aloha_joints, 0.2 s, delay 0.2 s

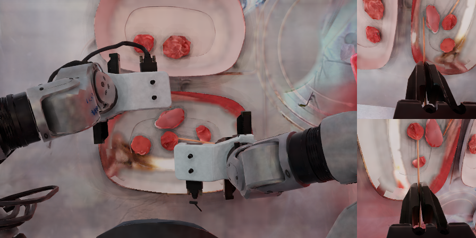R joints -117 -48 114 -41 90 44 -22, 195 -68 71, 25 17 -95, 97 4 26, 2. L joints -103 58 -89 -18 -64 66 -28, 250 90 90, 2 -17 -99, -99 -12 0, 2. Camera 148 -1 851, 11 1 -99, 2 -100 0
[-1.803, 1.016, -1.549, -0.321, -1.125, 1.150, -0.493, 0.02, -2.039, -0.830, 1.992, -0.713, 1.576, 0.769, -0.392, 0.02]

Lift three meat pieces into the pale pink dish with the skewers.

[-1.803, 1.015, -1.549, -0.321, -1.125, 1.150, -0.493, 0.00, -2.045, -0.802, 1.976, -0.676, 1.583, 0.769, -0.376, 0.00]
